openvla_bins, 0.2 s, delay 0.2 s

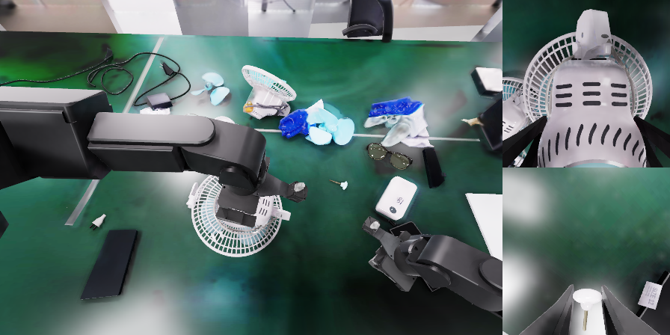R 300 218 530, -13 37 92, 72 -60 35, 28. L -11 64 458, 1 48 88, -24 86 -46, 87. Base. Camera 633, -1 -51 -86

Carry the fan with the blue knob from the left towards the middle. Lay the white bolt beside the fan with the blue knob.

128 128 128 128 128 128 0 147 113 133 134 128 132 118 128 128 128
